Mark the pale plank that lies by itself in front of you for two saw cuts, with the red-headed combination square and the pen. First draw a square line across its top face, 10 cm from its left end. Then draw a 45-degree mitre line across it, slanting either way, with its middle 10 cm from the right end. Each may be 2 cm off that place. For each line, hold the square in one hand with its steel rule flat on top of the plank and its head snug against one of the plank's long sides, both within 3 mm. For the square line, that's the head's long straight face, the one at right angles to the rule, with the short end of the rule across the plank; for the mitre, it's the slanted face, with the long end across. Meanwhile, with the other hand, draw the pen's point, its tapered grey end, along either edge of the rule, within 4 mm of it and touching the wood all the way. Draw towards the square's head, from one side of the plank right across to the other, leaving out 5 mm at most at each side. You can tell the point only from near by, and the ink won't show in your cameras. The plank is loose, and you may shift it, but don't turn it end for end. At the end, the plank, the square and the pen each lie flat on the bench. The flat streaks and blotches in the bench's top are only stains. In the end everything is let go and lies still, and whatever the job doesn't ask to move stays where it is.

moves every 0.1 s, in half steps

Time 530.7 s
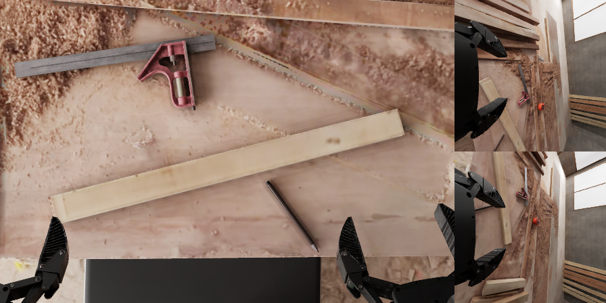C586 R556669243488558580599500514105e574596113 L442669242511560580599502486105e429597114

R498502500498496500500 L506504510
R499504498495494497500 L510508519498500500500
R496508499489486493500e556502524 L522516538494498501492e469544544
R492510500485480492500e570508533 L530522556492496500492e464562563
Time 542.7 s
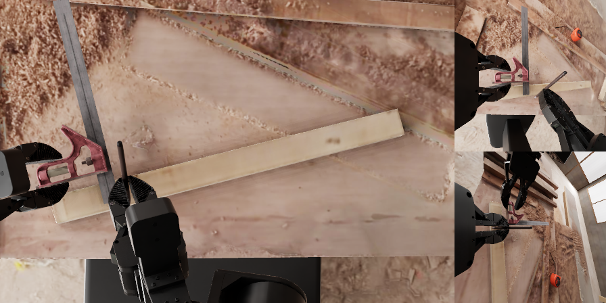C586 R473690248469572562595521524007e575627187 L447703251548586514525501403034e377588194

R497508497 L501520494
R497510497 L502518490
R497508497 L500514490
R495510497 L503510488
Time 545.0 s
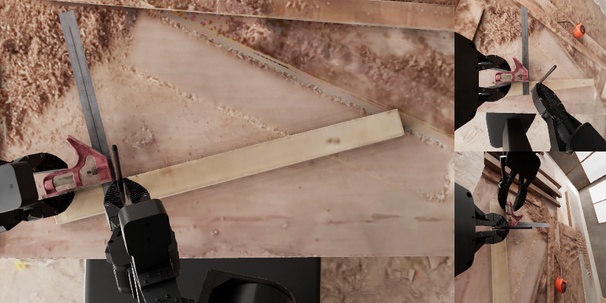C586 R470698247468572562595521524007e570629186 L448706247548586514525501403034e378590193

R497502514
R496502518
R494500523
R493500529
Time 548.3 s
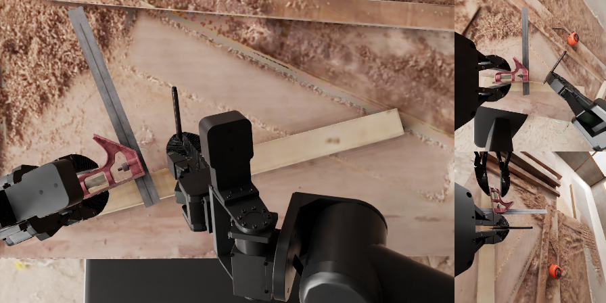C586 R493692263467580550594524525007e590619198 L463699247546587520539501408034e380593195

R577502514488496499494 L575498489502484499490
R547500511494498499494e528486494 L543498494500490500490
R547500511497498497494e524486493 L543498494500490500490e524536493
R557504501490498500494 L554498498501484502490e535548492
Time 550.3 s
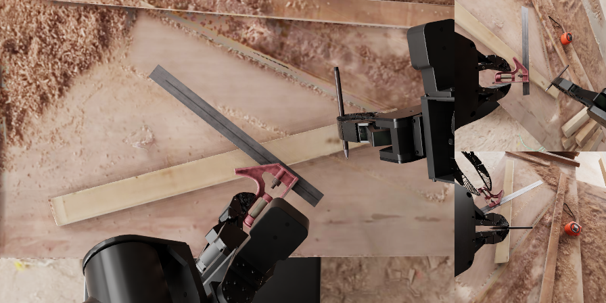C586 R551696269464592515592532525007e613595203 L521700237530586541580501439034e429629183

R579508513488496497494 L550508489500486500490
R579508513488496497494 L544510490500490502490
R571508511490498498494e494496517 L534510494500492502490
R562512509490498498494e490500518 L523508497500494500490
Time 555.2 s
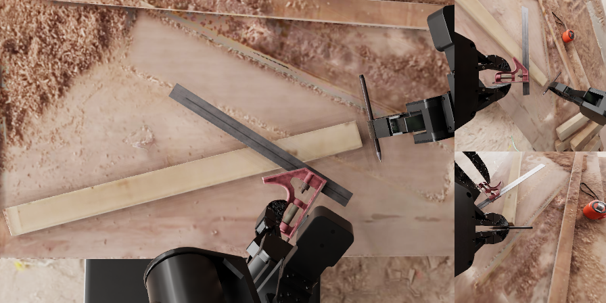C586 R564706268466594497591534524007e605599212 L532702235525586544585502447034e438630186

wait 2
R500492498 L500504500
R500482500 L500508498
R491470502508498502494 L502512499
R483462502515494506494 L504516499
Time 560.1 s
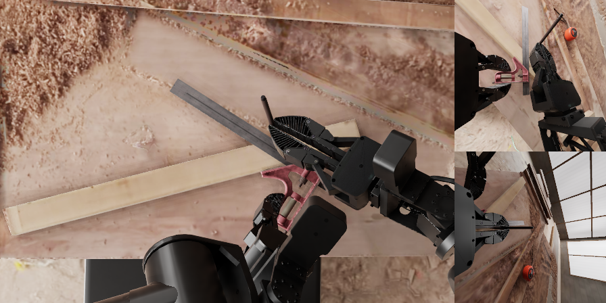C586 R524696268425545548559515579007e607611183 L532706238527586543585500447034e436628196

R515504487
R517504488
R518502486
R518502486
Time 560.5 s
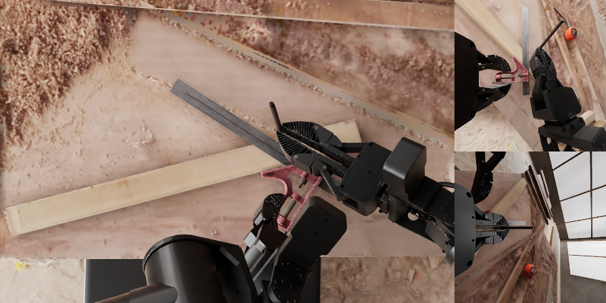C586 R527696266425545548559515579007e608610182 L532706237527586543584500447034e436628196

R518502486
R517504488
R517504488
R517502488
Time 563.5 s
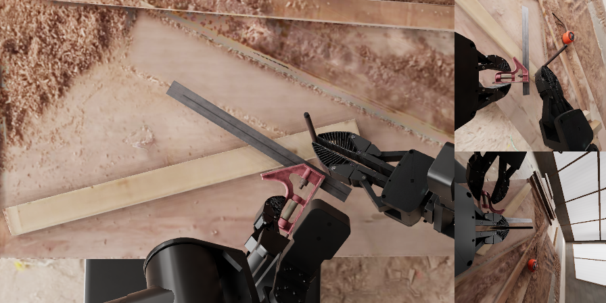C586 R540691262426552543557514581007e618599181 L530701238525586544586501449034e435628195

R530478505503484478494 L465484537500484500490
R527486498501482478494 L458492546500480500490e480494508
R521490497500484482494 L461496542500482500490
R518490500502486484494 L461498544500482500490
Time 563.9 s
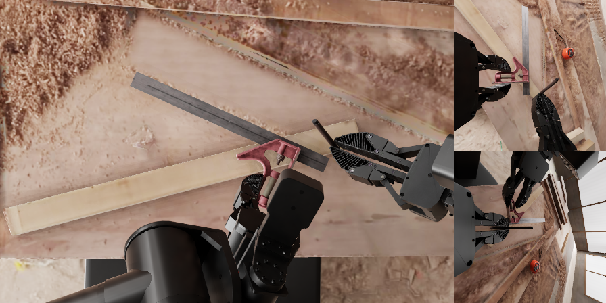C586 R546690260431564534549507587007e622592183 L523699246519586547592501461034e431627196

R519494498502486482494 L455498549498480500490
R521494499501486480494 L452500554498478500490
R512490503500490490494 L469500536500486500490
R512490503502490490494 L469500536500486500490
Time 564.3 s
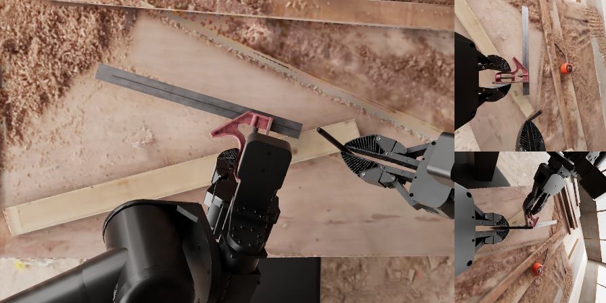C586 R550691258436572527542502591007e624588185 L515699256514586548596500473034e429627197

R519496496502486484494 L461500542498482500490
R521496497500484482494 L448500555500476500490
R510492502501490488494 L467500535500484500490
R510492502503490488494 L469504534498486500490
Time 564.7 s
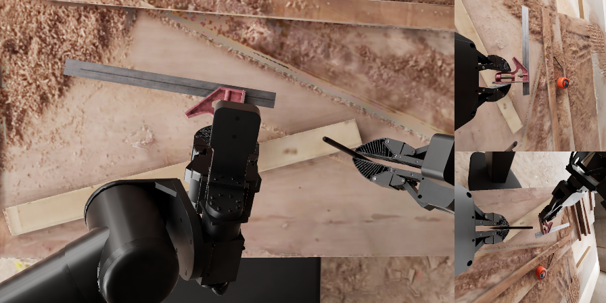C586 R554692257443580521534499594007e624586186 L507699264507587549599500485034e428626198

R517498496502486484494 L461508542498482500490
R522498495500484482494 L451508558500478500490
R524498495499482477494 L456518553500480500490
R528500494500480473494 L459528550500480500490
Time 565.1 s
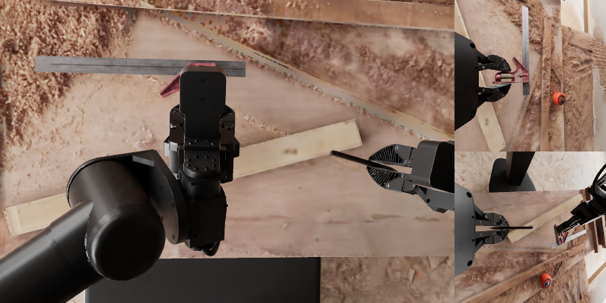C586 R561694254456589514522496597007e625584187 L498702275500587550600500500034e429626199

R516496500500486484494 L474522531498486500490
R517498496500484484494 L483524519498492500490
R529504492500478473494 L492530515500494498490
R529506490499476471494 L492530508
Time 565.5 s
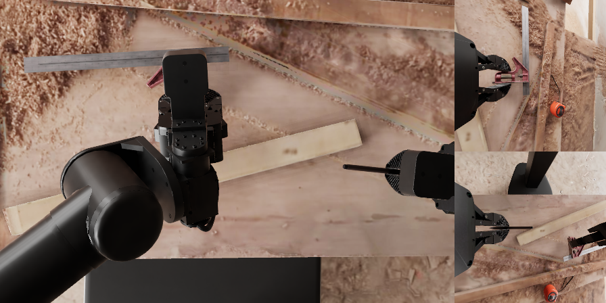C586 R568696251471596507508495600007e624584189 L494707280497587550600499507034e430626200

R527508490499476471494 L498522500
R529520489499478471494 L503514497e500496510
R526530488496478472494 L505510497e497494512
R521538489497480477494 L502506499
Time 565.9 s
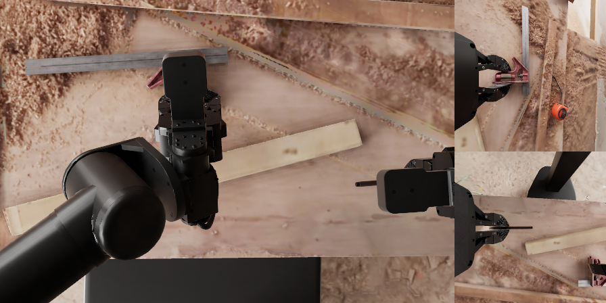C586 R575701248492600502492498600007e622588192 L494710280497587550600499507034e431625202

R515536495500486484494e483530504 L500504498
R512532495499490487494e485526501 L501504496
R503518497499494496494 L500504498
R500514498499496498494 L502502499
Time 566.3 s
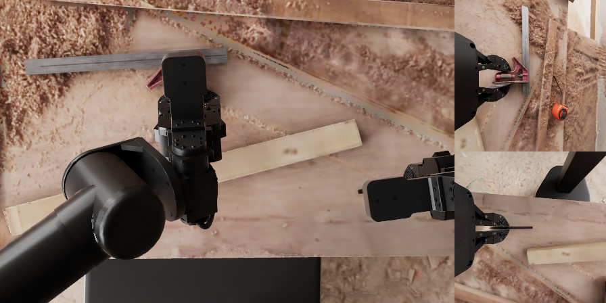C586 R578707247501600500486500599007e619593193 L494711280497587550600499507034e431625202

R501516502500496498494
R500516502500496498494 L503500497
R499512504500496498494 L503500497e493494511
R495508503 Le493494513
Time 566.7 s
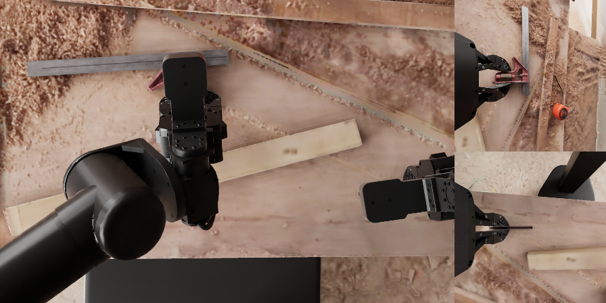C586 R579711246503600500485501599007e618594194 L494711279498587549600499507034e430625202

R495506505
R495508505
R494508507
R495506505
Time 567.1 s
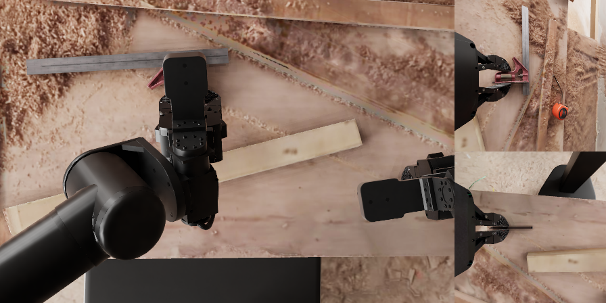C586 R580712246503600500484501599007e617595194 L494710279497587550600499507034e430625203

R495504505
R493502504
R493500504
R495498505
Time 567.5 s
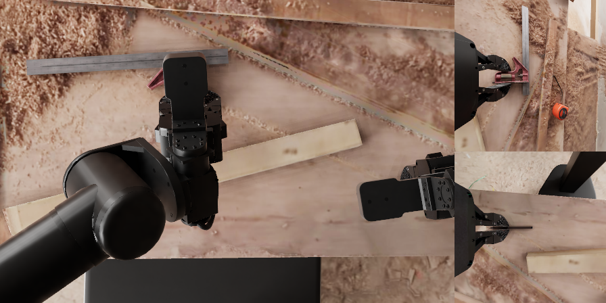C586 R579713246503600500484501599007e617596194 L494710279497587550600499507034e430625203

R495498505 Le496496509
R495498505 Le496496509
R495498505
R497498503
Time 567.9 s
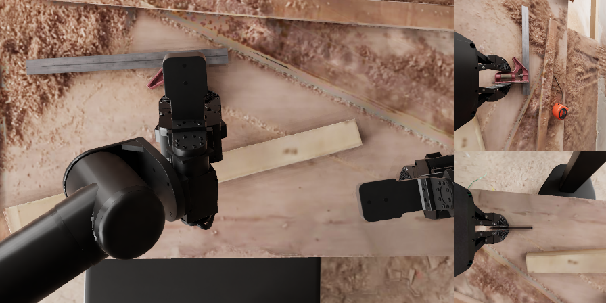C586 R579713247503600500484500599007e617596194 L494710279497587550600499507034e429624204

R497498503
hold
R500498502500498500526 L500502498500500500524
R500498502500498500526 L500500500500500500524
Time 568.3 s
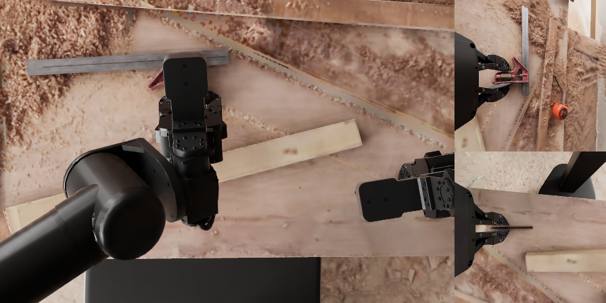C586 R579713247502600500483500599017e617596194 L494710279497587550600499507041e429624204

R500500500500500500521 L500500500500500500521
R500500498500500500508 L500502498498500500510
hold
hold
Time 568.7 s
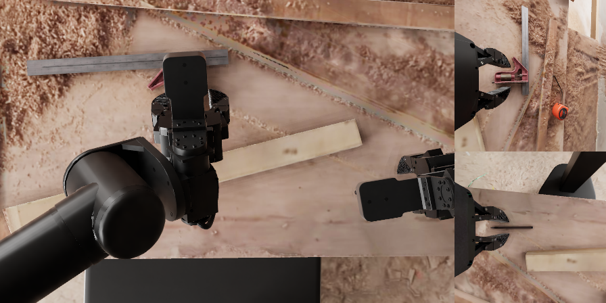C586 R579713247502600501483500599031e617596194 L494710279497587549600499507056e429624204

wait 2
R500496498 L500494500
R500490500 L500488500
R500468500 L500470498
R500450502 L501454494
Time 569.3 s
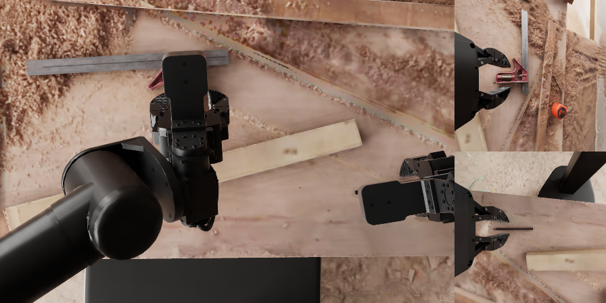C586 R579709246503600500483500599031e619593193 L494707279497587549600500507056e428624204

R499436506 L503440486
R497428503 L503434480
R497442505 L504450482
R497460505 L505466489
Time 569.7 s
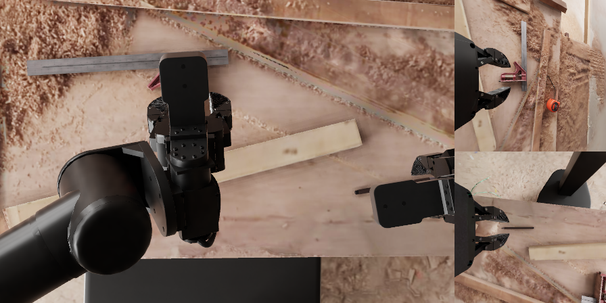C586 R579697247503600500483500599031e622588192 L494696276497587549600499507056e424623204

R500480502 L502484492
R500492502 L500494498
hold
hold
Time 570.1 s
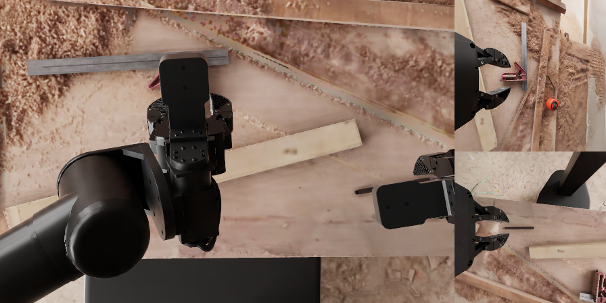C586 R579696247503600501483500599031e623587192 L494694275497587549600499507056e423623203

hold
hold
hold
hold
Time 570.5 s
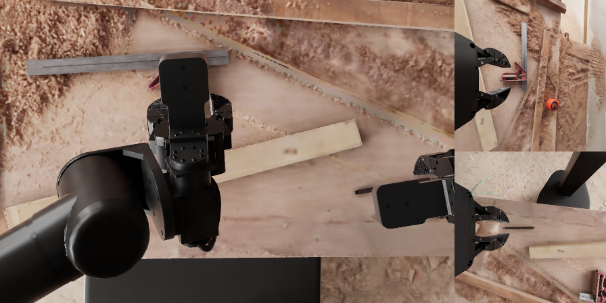C586 R579695247503600501483500599031e623587192 L494694275498587549600499507056e423623203

hold
hold
hold
hold
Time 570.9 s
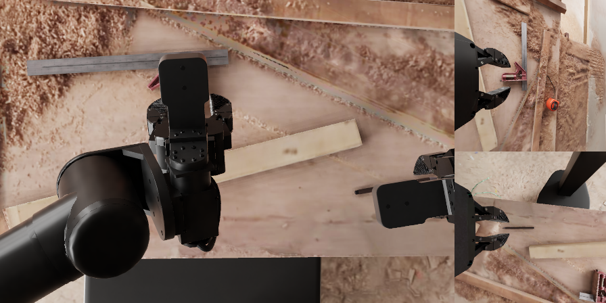C586 R579695247503600501483500599031e623587192 L494694275498587549600499507056e423623203

hold
hold
hold
hold
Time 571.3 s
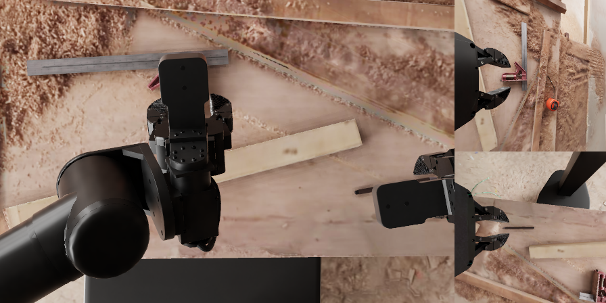C586 R579695247503600501483500599031e623587192 L494694275498587549600499507056e423623203

done
